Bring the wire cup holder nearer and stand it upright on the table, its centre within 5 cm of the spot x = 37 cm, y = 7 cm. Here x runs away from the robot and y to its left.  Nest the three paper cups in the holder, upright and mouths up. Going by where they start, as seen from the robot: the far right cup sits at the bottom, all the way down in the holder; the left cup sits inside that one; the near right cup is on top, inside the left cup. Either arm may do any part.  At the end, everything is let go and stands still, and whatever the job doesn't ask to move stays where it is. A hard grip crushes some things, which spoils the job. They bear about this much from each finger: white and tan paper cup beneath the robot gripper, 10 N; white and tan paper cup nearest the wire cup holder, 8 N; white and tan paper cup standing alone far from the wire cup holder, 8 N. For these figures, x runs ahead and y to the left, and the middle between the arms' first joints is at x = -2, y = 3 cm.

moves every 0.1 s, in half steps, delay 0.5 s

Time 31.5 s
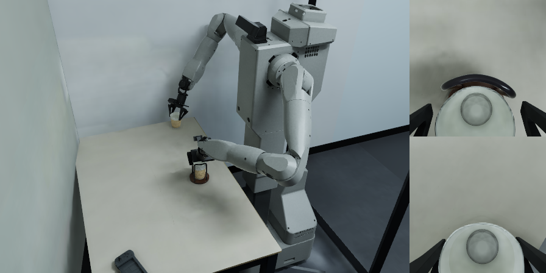C535 R461814752467582453419501558071e539691824 L499806633484583553596501528087e587742533

R499474502 L503474492503500499500
R499452502 L503454484504500499500
R497436503 L504438476506500500500
R492424504 L500428470506500502500
R497424503 L502426471505500504500
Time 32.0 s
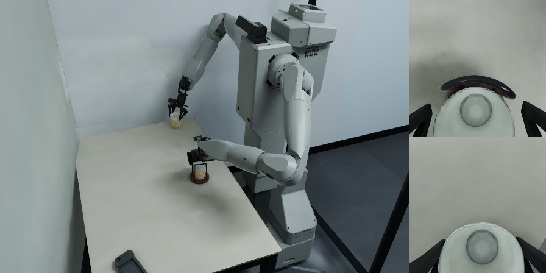C535 R461814752467582454419501559071e539691825 L499806633484583553596501528088e588742533

R501454503 L502454482
R499480502 L503482491
R502496501
hold
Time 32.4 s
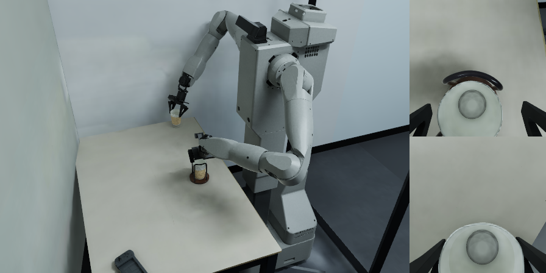C535 R461806752467583455419500559071e542687825 L501798631485581556596499527088e590739530

hold
hold
R509490475498494499500 L503498491501498498500
R520482450498488499500 L504496482501494498500
